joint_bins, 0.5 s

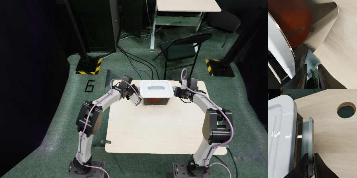R joints -1 109 76 -19 -18 13, 486 -266 123, 58 30 -76, -1 -93 -37, 7. L joints -27 123 95 -22 17 119, 477 13 124, 42 -54 -73, -30 68 -67, 15. Camera -80 29 969, 57 1 -82, 2 -100 0

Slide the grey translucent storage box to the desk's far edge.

128 128 127 128 128 128 11 128 128 128 128 128 127 31
